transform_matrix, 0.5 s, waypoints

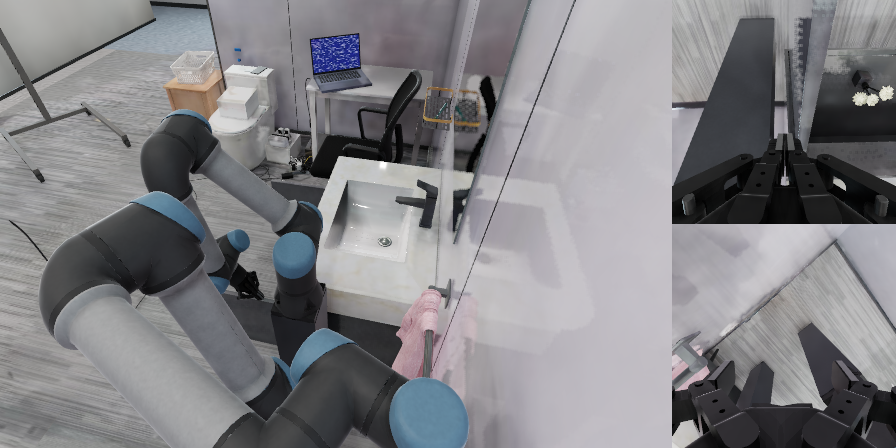R 324 -245 878, -1 0 -100, -64 -77 1, 85. L -197 346 399, 57 2 -82, 0 100 3, 1. Camera 269 -397 1557, -16 70 -69, 97 23 0
right matrix: 0.770 -0.638 -0.014 0.324 -0.638 -0.770 -0.003 -0.245 -0.009 0.011 -1.000 0.878; gripper: 0.085
left matrix: -0.819 0.000 0.574 -0.197 0.016 1.000 0.024 0.346 -0.573 0.029 -0.819 0.399; gripper: 0.001

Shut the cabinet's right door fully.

left matrix: -0.829 0.085 0.553 -0.226 0.071 0.996 -0.047 0.330 -0.555 0.000 -0.832 0.336; gripper: 0.000
